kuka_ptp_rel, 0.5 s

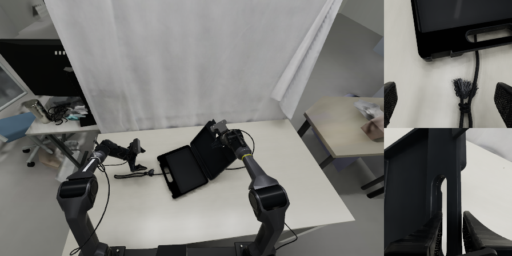R joints 12 106 -90 -10 43 -11, 491 -225 210, 60 0 -80, 37 -89 28, 20. L joints 5 118 -84 -45 62 107, 432 201 114, 18 -60 -78, -98 -21 -6, 99. Camera -62 -34 939, 65 -3 -76, -3 -100 1

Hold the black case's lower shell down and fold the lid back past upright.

R: PTP_REL {A1 -0.17, A2 -0.20, A3 0.51, A4 0.44, A5 -0.70, A6 -0.49}
R: GRIP(19.9)
L: PTP_REL {A1 0.04, A2 -0.08, A3 0.18, A4 0.02, A5 -0.29, A6 -0.08}
L: GRIP(99.7)
